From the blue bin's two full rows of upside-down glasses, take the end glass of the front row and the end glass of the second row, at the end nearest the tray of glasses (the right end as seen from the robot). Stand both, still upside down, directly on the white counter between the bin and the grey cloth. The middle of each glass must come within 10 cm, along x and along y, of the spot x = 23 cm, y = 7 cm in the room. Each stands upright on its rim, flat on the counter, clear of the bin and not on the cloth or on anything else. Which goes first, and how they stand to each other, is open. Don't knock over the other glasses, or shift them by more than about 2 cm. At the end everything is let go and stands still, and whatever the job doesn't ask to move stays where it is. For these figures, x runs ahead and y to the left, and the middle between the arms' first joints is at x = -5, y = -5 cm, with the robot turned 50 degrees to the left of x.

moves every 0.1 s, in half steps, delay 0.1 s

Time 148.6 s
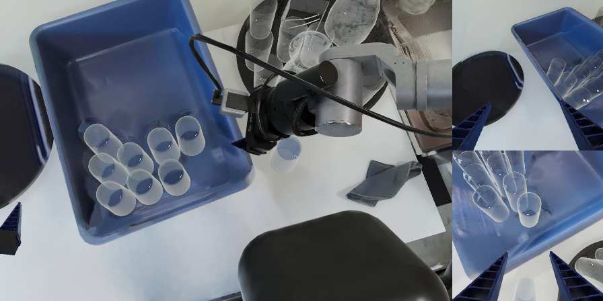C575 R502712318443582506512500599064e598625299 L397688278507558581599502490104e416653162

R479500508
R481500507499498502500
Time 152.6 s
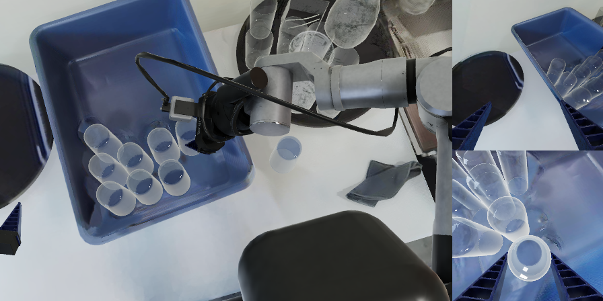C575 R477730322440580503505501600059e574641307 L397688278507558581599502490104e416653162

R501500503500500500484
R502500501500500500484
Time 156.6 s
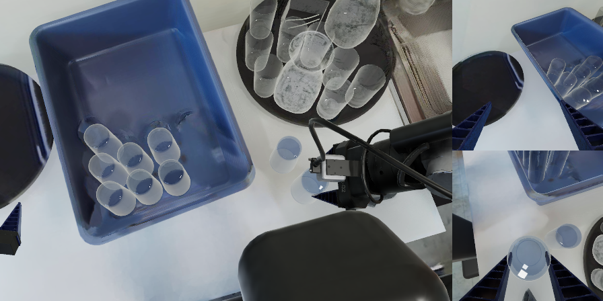C575 R540714290440580498497500600052e633624267 L397688278507558581599502490104e416653162

R500534494
R498538499
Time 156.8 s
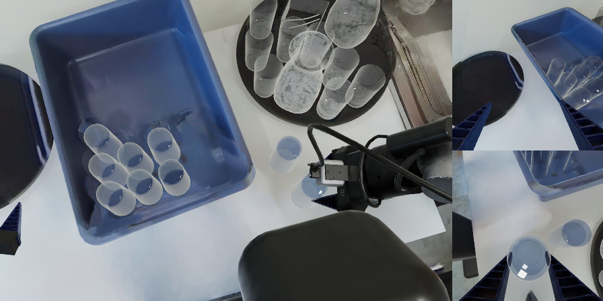C575 R540718290440580498497500600052e633625269 L397688278507558581599502490104e416653162

R501542496
R500522500
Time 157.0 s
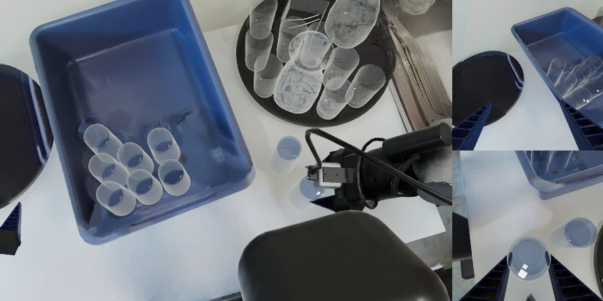C575 R540722290440580498497500600052e632626271 L397688278507558581599502490104e416653162

R499518497
R498520499
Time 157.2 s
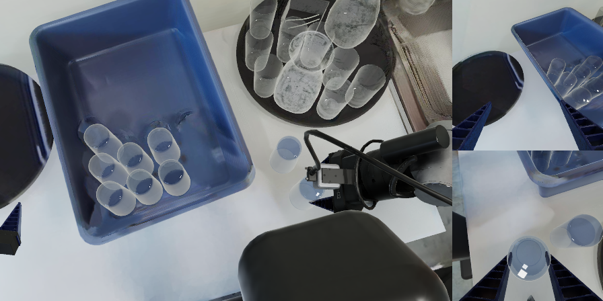C575 R541724290440580498497500600052e632627272 L397688278507558581599502490104e416653162

R499520497
R498516499
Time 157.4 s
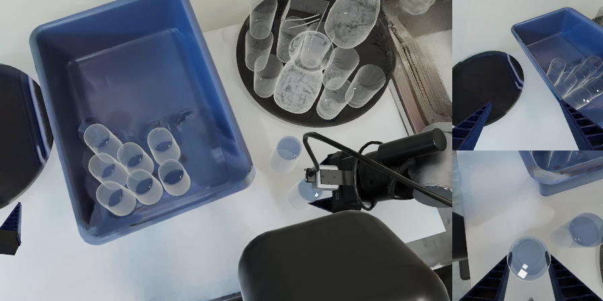C575 R541726289440580498497501600052e631628273 L397688278507558581599502490104e416653162

R498512499
R500512500
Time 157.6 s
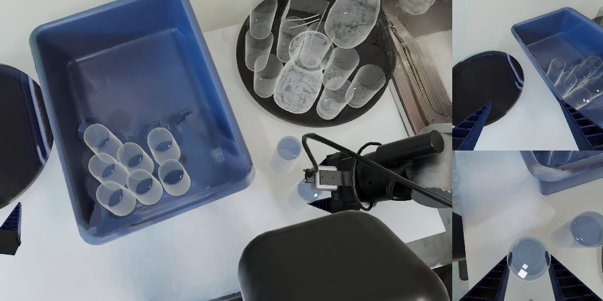C575 R540728289440580498497501600052e631629274 L397688278507558581599502490104e416653162

R498510499
R498510499
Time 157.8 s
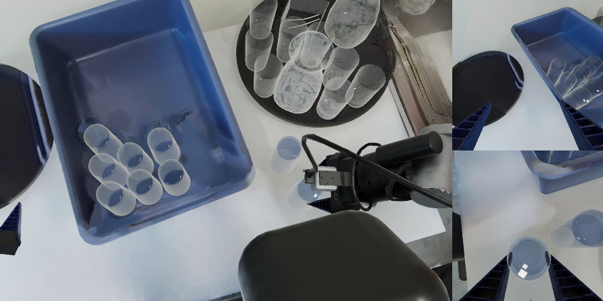C575 R541729290440580498497500600052e630629275 L397688278507558581599502490104e416653162

R498510499
R498506499
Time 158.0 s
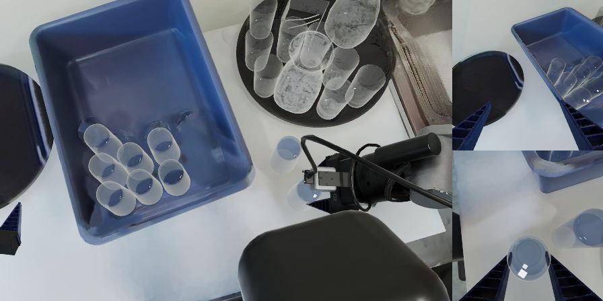C575 R540730290440580498497500600052e630630275 L397688278507558581599502490104e416653162

hold
hold
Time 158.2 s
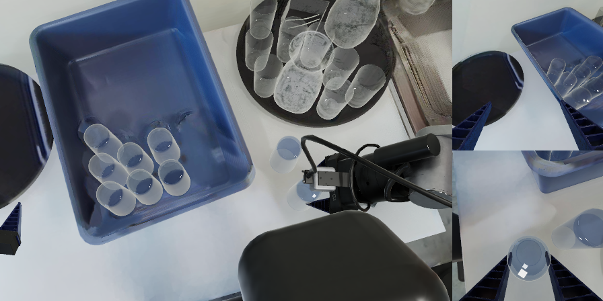C575 R540730290440580498497500600052e630630276 L397688278507558581599502490104e416653162

hold
hold
R501502498500500500521
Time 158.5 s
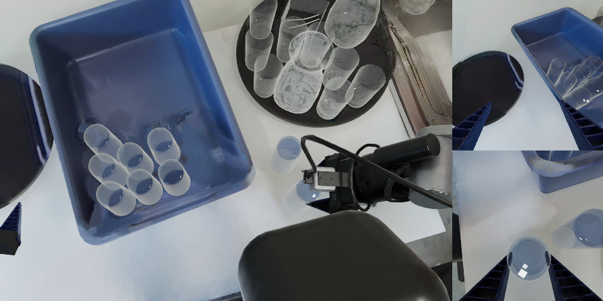C575 R540730290440580498497500600052e630630276 L397688278507558581599502490104e416653162

R503502499500500500521
R500500500500500500514
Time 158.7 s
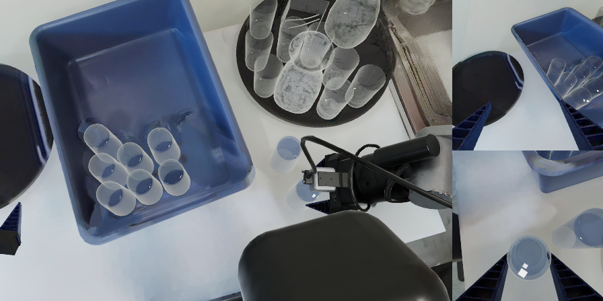C575 R540731289440580498497500600064e630630276 L397688278507558581599502490104e416653162

hold
hold
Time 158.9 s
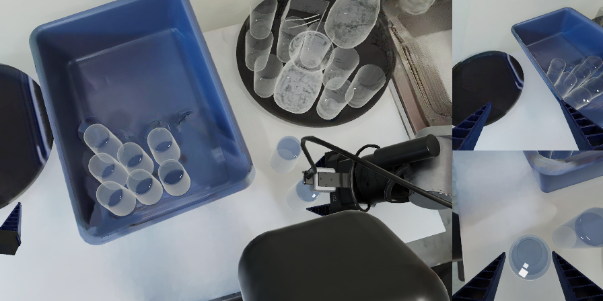C575 R540731289440580498497501600072e630630276 L397688278507558581599502490104e416653162

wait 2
R510458501
R519416500
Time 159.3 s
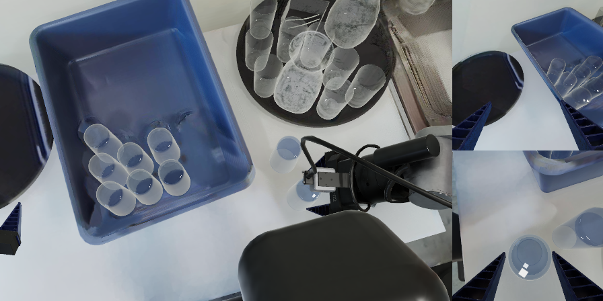C575 R541730289440580497497501600072e631629274 L397688278507558581599502490104e416653162

R522392505
R522388503
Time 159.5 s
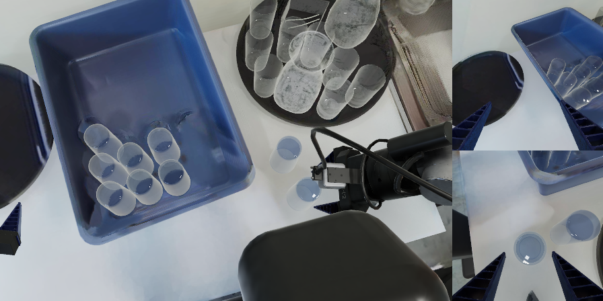C575 R543723289440580497498501600072e633626269 L397688278507558581599502490104e416653162

R511434505
R501480504
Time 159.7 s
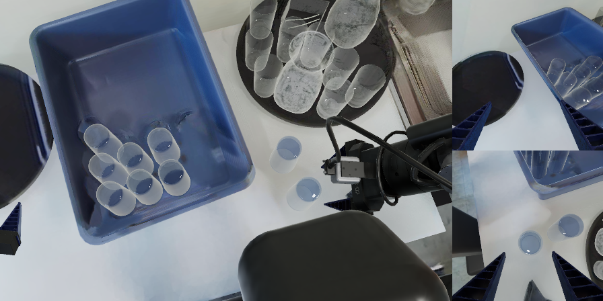C575 R546710290440580498498501600072e636622260 L397688278507558581599502490104e416653162

hold
hold
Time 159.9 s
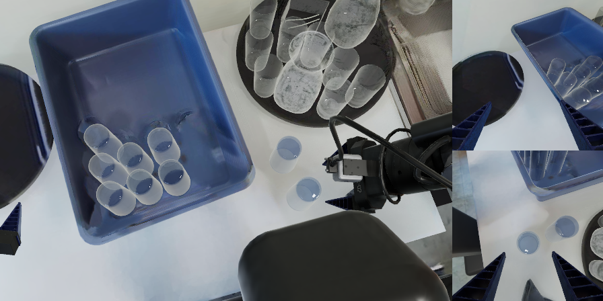C575 R546709290440580498497500600072e636622259 L397688278507558581599502490104e416653162

hold
hold
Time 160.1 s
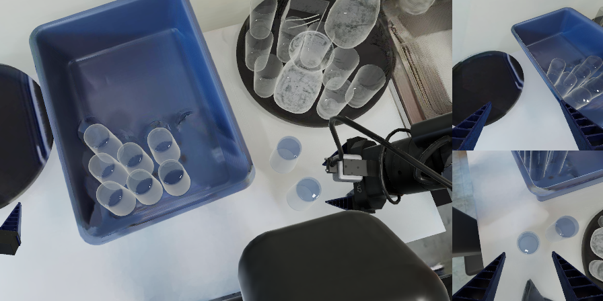C575 R546709290440580498497500600072e636622258 L397688278507558581599502490104e416653162

hold
hold
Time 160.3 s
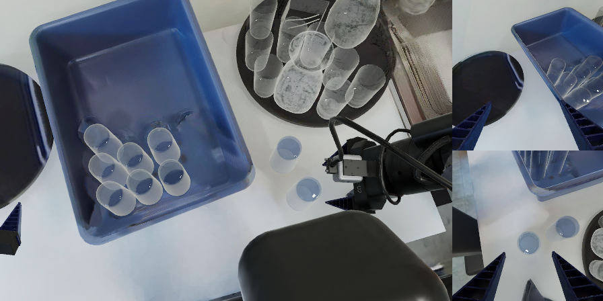C575 R546709290440580498497500600072e636622258 L397688278507558581599502490104e416653162

hold
hold
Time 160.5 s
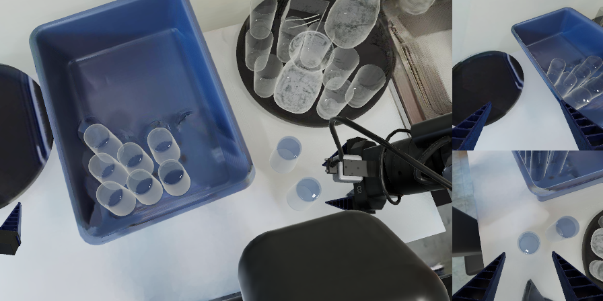C575 R546709290440580498497500600072e636622258 L397688278507558581599502490104e416653162

hold
hold
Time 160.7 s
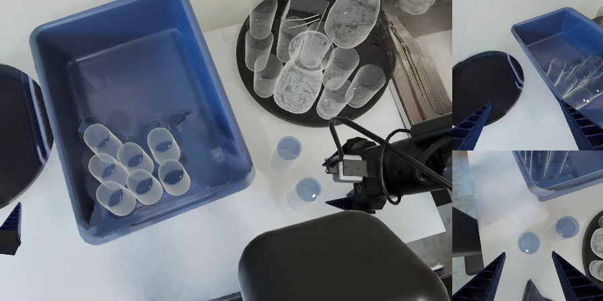C575 R546709290440580498497500600072e636622258 L397688278507558581599502490104e416653162

hold
hold
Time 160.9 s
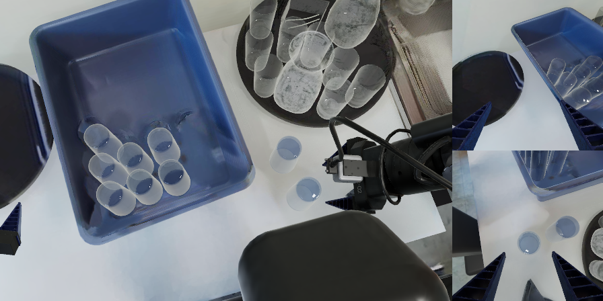C575 R546709290440580498497500600072e636622258 L397688278507558581599502490104e416653162

done
